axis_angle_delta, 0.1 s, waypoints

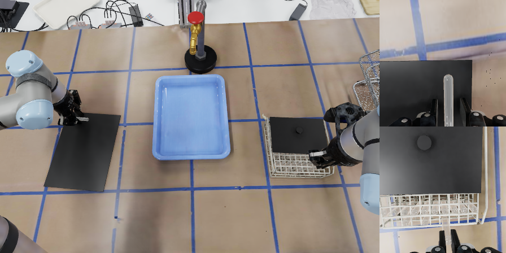R 349 -363 138, 1 0 -100, -6 -100 0, 10. L 578 406 17, 0 -1 -100, 99 -11 0, 31. Camera 176 -17 806, 41 2 -91, -2 -100 -3

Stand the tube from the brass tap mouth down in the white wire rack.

right position: 0.0 0.0 -2.4; rotation: -0.63 0.68 -0.39 0.1; gripper: 0.0
left position: 0.0 0.0 0.0; rotation: 0.30 0.27 0.92 0.2; gripper: 3.0
